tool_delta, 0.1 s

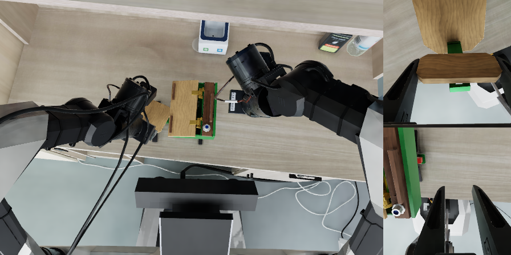R 130 604 200, -2 96 28, 100 4 -6, 27. L -131 685 171, 15 96 25, 87 0 -49, 75. Camera 830, 0 97 23, 100 0 0

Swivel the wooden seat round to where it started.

R500500500500500500501 L502484500492500526459
